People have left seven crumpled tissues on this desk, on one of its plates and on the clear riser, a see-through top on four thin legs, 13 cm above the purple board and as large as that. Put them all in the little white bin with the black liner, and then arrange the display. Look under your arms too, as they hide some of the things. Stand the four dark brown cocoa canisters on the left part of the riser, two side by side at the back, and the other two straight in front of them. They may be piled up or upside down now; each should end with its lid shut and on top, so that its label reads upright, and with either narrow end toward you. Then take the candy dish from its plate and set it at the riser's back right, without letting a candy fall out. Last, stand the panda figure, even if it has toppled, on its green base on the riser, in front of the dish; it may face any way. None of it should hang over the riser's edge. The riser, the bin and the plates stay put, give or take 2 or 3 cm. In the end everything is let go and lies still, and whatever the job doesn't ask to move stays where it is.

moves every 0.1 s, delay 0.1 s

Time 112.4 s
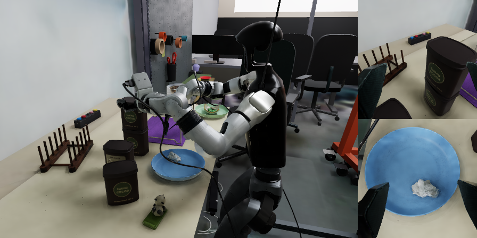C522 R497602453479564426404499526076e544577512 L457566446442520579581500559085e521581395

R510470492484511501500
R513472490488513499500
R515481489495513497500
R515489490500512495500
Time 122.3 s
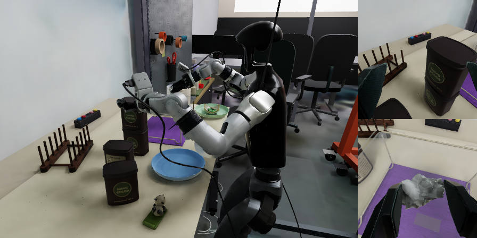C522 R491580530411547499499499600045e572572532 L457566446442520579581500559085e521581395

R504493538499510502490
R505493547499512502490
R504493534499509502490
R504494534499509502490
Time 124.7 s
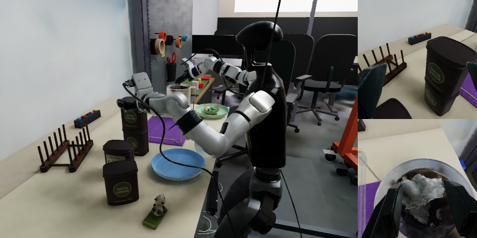C522 R499584583425551542548499587045e566564532 L457566446442520579581500559085e521581395

R503507504
R502504503
R501500502
R501497502
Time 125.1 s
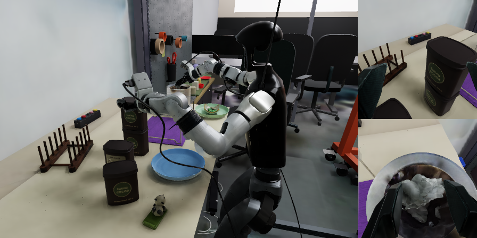C522 R499587583426552543549498587045e566565532 L457566446442520579581500559085e521581395

R501498502
R501498502
R501497502
R502498502
R502498502
R502498502
R501497502
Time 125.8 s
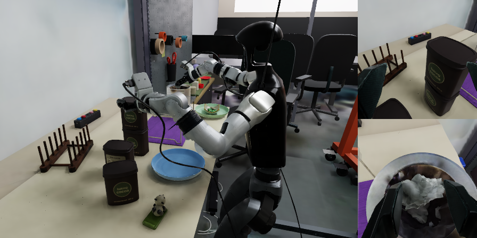C522 R499587583426552543549498587044e566565532 L457566446442520579581500559085e521581395

R501497502
R502497502
R501497502
R501497502
R502497502
R502497502
R501497502
R502497502
R502497503
R502497502
R502497503
R501497502
R502497503
R502497502
R502497502
R501497502
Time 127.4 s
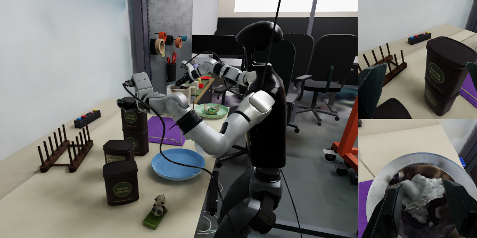C522 R499587583426551543549497587044e566565532 L457566446442520579581500559085e521581395

R502497503
R502497503
R501497502
R501496502
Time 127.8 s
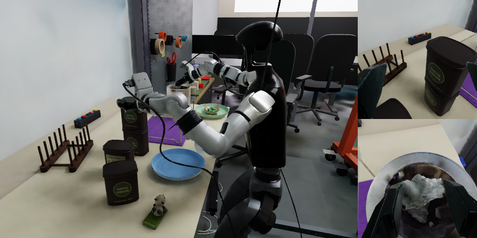C522 R499588583426552543549498587044e566565532 L457566446442520579581500559085e521581395

R501496502500500501524
R501496502500500501524
R502497503500501501519
R502497503
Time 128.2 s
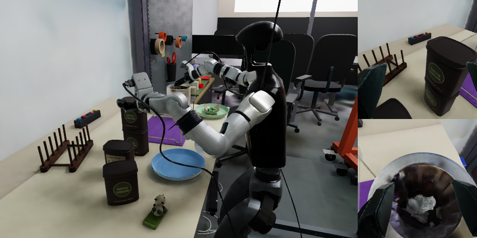C522 R499587583426552543549498587065e566565532 L457566446442520579581500559085e521581395

R501497502
R501497502
R501497502
R501490502 L501506498500497500500
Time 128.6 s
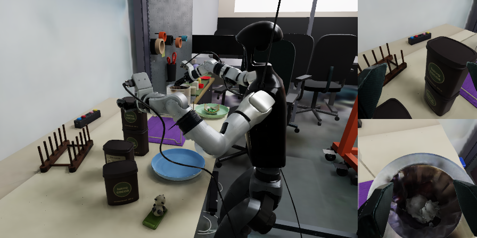C522 R499587583426551543549498587066e566564532 L457566446442520579581500559085e522582395

R501483502 L501511496500495500500
R501479500500500500519 L501517493499492500500
R503478500501501499519 L501519491499490501500
R496478490501500499510 L502526488498486501500
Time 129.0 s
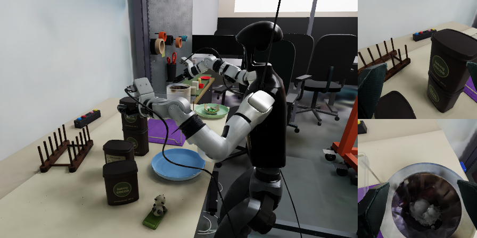C522 R498581582425550542548499587080e565562531 L457571444437521575576500564085e524585394

R490477481 L502530485498482501500
R491482483 L502520488498487502500
R487484479500499502500 L503517488499488502500
R484484475500499503500 L504519486499487502500
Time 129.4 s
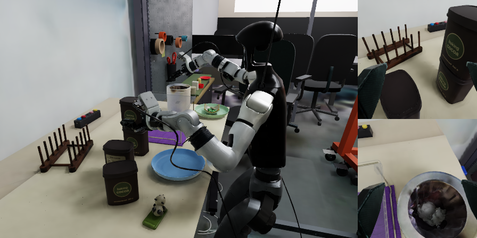C522 R495575577426551543549497587085e563560531 L458582439424523561563501577085e532594395

R479480469500498503500 L506524485499485501500
R480481468500498502500 L507523486499484502500
R481481468501498503500 L507524487499485501500
R482483467501498503500 L508526489499485501500
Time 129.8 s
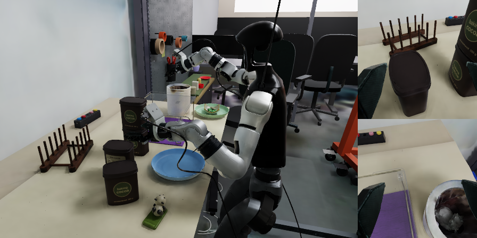C522 R487570565423549541546497589085e559560529 L461592433414524546547501588085e539600396

R488486479 L505516494499491501500
R489487478 L504516498499492501500
R487487474501499503500 L503520499499492500500
R483485464501497504500 L504527499500490498500
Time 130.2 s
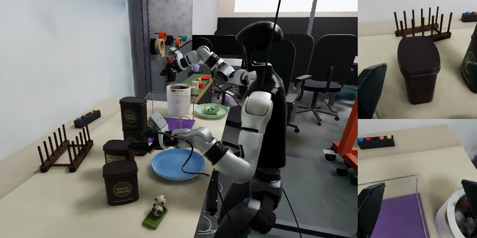C522 R481567555422547540544498590085e554562527 L462599431409524534536501593085e544604398

R490487479501499503500 L502518500500494499500
R490487477501499503500 L502517501499495499500
R489487473501499504500 L502518502499494499500
R485486463501497504500 L502522502500493498500
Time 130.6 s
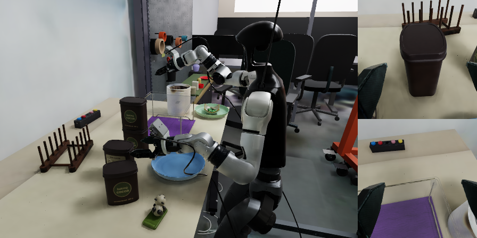C522 R477564547420545540543498590085e550563524 L462604430407525527528501596085e547606401

R491488477501499503500 L502515502500496498500
R492489477501499504500 L502511502499498499500
R490490472501498504500 L503510503499498499500
R486489461501497505500 L503511503
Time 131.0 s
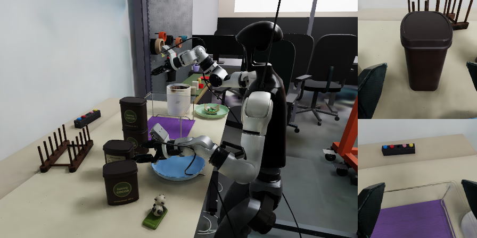C522 R472562535417541537540499591085e545565519 L462608430406526521522500598085e549608403

R492491477501499503500 L503509503
R493490476501499504500 L503506503
R492491471501499505500 L503504503
R489491460501497506500 L503504503
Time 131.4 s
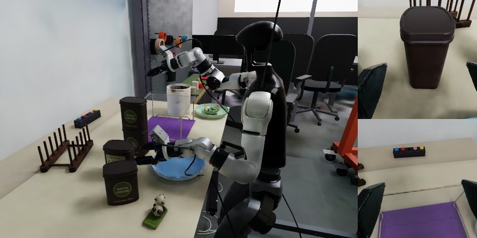C522 R469561527416539537539499592085e542566515 L462609430406526520521501598085e549608404

R494492475501499504500 L503504503
R495496476502499503500 L503504503
R494497469502499503500 L503503503
R492497460502498504500 L503503503
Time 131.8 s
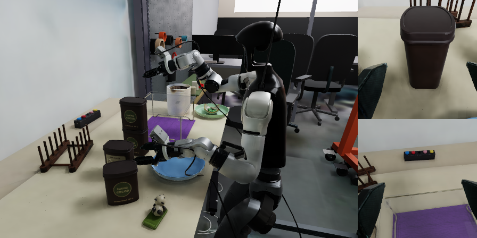C522 R466560513413535534536501593085e539569509 L462610430406526520521501598085e549608404

R495498476502500503500 L504503503
R497499477503500503500 L503503503
R497501470503500503500 L503503503
R496504461503500503500 L503503503
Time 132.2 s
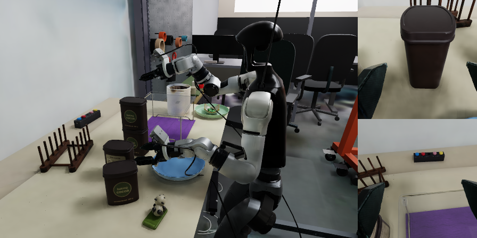C522 R464561502411532533535500594085e536571503 L462610430406526520521501598085e549608404

R497501477502501503500 L503503503
R498503478503501503500 L503503503
R499506472503501502500 L503503503
R499508463503500503500 L503503503
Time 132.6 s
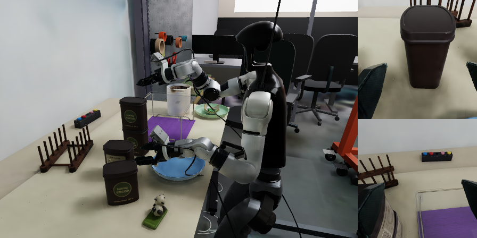C522 R463563493411530534535500594085e535573497 L462610430406526520521501598085e549608404

R499508466503501503500 L503502503
R499508471503501502500 L502500502
R499507476503501502500 L501499502
R499504485 L501499502
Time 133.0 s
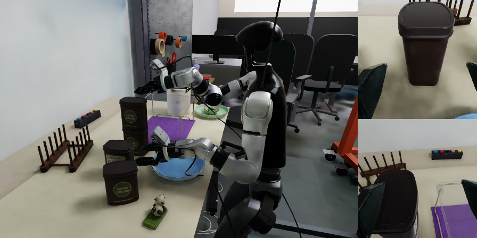C522 R463567480410528533534499594085e535576489 L462611430406527520521501598085e550608404

R499503487e501504486
R500503488e502503486
R500502488
R499501493
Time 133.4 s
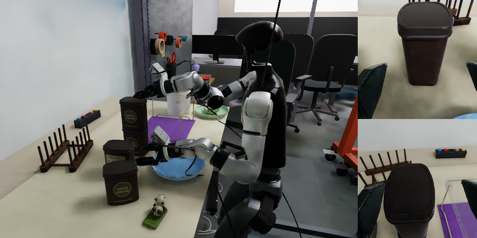C522 R463568475410527534535499594085e535577485 L463611430406527521521501598085e550608404

R499501492
R500499493
R500498493502500502500
R500498492502500502500
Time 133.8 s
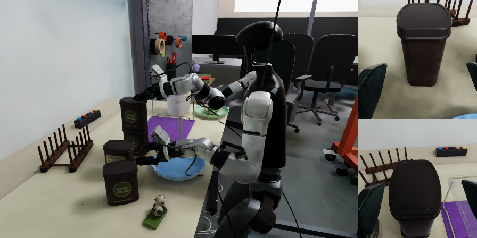C522 R463569473410527535536499593085e536577483 L463610430406526521522501598085e550608404

R500499491502500502500
R500499493
R500497496
R500497497
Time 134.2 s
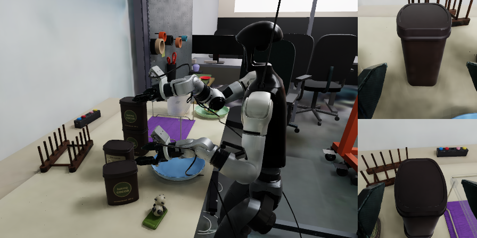C522 R463570471410527535536499593085e536577482 L463610430406526521522501598085e550608404

R500497498
R500497498
R500497498
R500497498
R500497498
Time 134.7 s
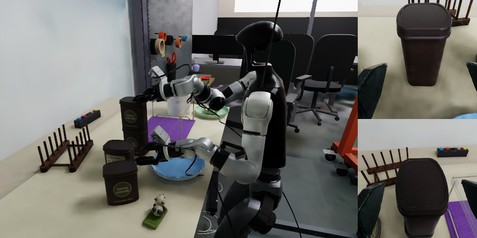C522 R463570471410526535536498593085e536577481 L463610430406526521522501598085e550608404

R500497499
hold
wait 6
R499505501501498500500
R499510502500497500500
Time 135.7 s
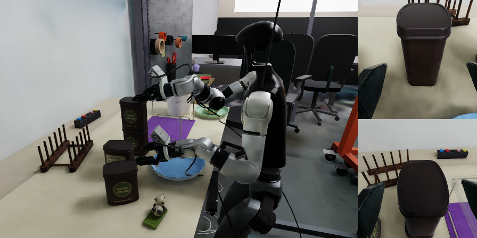C522 R463569471410525535535498594085e536578482 L463610430406527521522501598085e550608404

R495519503
R492523503
R493518503
R493516504
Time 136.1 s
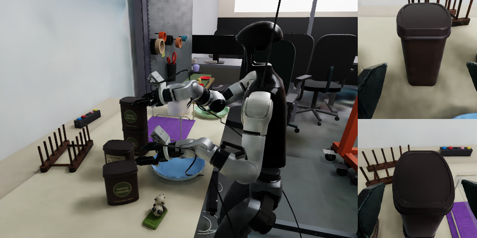C522 R461576472409525533533498594085e537580483 L463610430406527521522501598085e550608404

R493516503
R493516503
R496512503
R497510502
